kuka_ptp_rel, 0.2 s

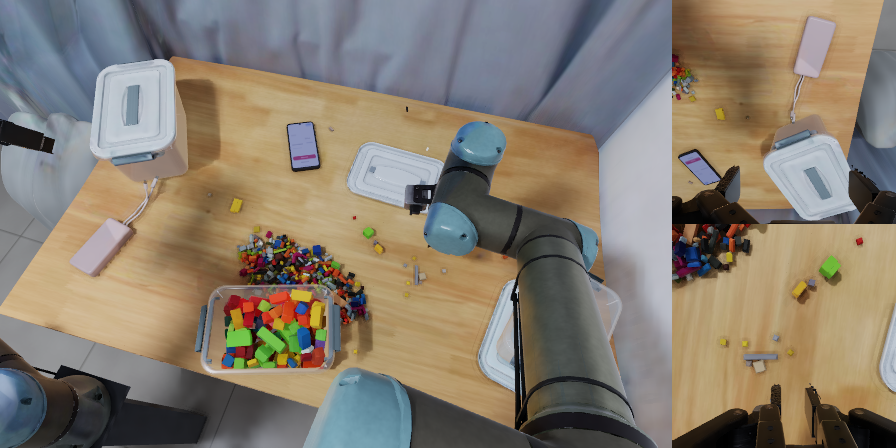R joints 83 -80 109 -119 -91 76, 525 -279 124, 0 0 -100, 99 15 0, 22. L joints 73 -125 113 -102 -82 -15, 375 413 399, 44 1 -90, -1 100 1, 88. Camera 100 -175 897, 46 13 -88, 27 -96 0

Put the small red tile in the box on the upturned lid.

R: PTP_REL {A1 5.41, A2 4.53, A3 -3.84, A4 -0.59, A5 0.00, A6 1.40}
R: GRIP(21.6)
